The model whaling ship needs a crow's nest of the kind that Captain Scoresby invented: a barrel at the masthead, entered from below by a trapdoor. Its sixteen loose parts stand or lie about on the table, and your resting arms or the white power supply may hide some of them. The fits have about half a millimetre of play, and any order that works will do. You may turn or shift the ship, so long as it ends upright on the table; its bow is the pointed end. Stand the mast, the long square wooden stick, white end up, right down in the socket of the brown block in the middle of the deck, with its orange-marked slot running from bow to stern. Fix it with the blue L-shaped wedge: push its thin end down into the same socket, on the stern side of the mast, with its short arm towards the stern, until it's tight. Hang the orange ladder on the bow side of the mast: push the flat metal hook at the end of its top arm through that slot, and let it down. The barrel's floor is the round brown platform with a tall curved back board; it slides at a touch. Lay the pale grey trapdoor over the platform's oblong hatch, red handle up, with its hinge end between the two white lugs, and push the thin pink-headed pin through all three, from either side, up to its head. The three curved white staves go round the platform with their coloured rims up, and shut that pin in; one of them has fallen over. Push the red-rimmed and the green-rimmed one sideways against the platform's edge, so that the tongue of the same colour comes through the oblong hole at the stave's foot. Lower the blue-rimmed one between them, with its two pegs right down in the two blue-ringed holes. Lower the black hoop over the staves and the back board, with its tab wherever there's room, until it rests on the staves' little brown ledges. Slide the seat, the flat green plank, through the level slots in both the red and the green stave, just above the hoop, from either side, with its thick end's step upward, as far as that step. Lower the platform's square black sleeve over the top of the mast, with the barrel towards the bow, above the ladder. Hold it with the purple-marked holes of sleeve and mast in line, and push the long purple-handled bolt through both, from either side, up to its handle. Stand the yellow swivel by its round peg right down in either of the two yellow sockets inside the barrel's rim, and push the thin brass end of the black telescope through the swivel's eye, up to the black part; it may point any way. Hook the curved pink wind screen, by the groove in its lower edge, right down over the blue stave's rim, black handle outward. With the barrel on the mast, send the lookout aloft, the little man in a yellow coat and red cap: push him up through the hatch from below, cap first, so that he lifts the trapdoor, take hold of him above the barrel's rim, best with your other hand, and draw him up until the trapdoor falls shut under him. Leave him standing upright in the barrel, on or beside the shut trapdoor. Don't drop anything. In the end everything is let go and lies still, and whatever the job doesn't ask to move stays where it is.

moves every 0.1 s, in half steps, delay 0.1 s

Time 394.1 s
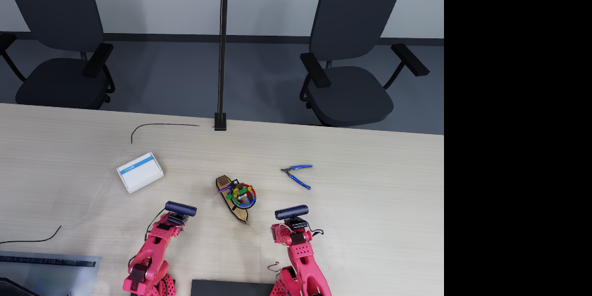C556 R543700315491589544599502517011 L472712328511582556401504514020

R503494506
R503494504
R503494504
R501496504
hold
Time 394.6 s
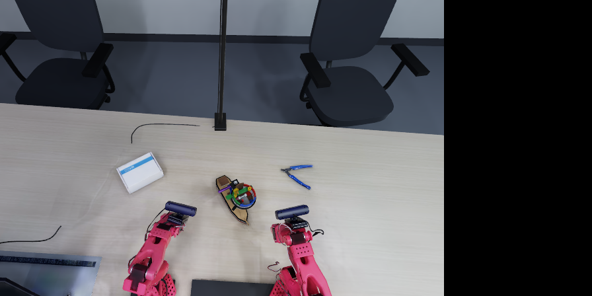C556 R543700315491589545599502516011 L472712328511582556401504514020

hold
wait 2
L497500505492498501500
L495500507484496504500
L496498513471498506500
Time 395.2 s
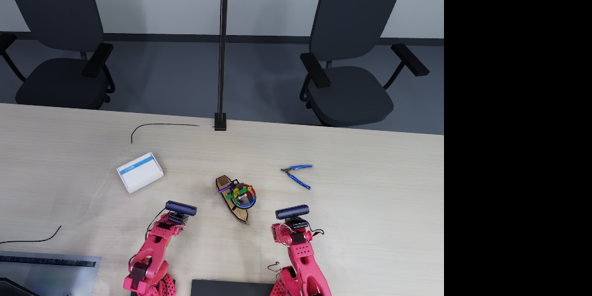C556 R543700315491589545599502516011 L472712328510585551401504514020

L498500516461498510500
L499498522461498508500
L499500520461498508500
L497498519467498507500
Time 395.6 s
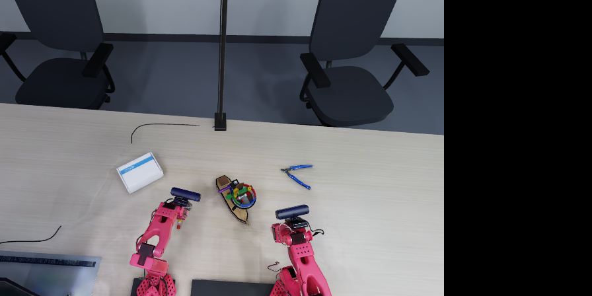C556 R543700315491589545599502516011 L472714331503598518401500513020

L496498517473498506500
L498498514479498505500
L498500510482500503500
L497506509490500501500
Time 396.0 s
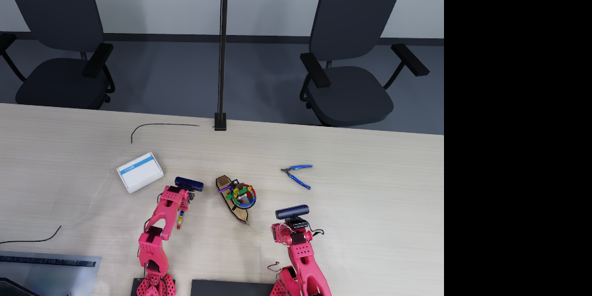C556 R543700315491589545599502516011 L472714333499600502401499514020

L498510510
L497516505
L496522499498498500500
L495520497
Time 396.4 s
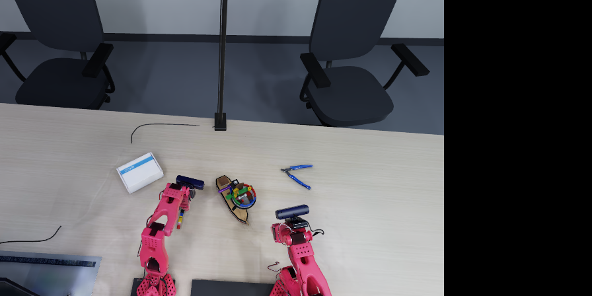C556 R543700315491589545599502516011 L472717334499600501401499514020

L496516499
L502510500
L506506497
L508500499502498500500
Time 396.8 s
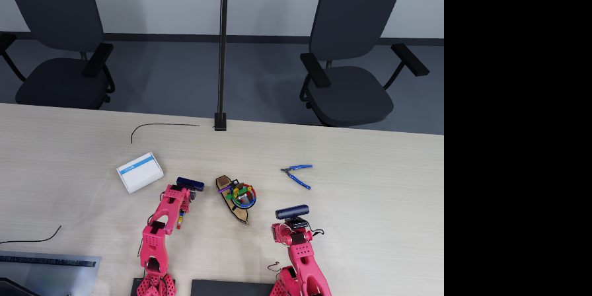C556 R543700315491589545599502516011 L472719333499600500401499514020

L507500503
L505500503
hold
hold
